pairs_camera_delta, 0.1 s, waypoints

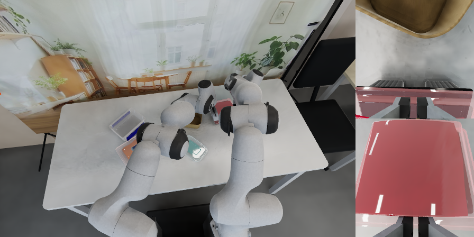R 367 -79 1372, -25 60 76, -24 -80 55, 5. L 220 -47 1359, 28 48 83, -25 -80 55, 7. Camera 1182, -2 -55 -83

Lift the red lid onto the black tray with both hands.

R: position x=-2 y=+8 z=+10 rotation rx=+0.8 ry=-0.6 rz=-0.6 grip=+2 | L: position x=+4 y=+6 z=+6 rotation rx=+0.8 ry=+0.3 rz=-0.6 grip=+1
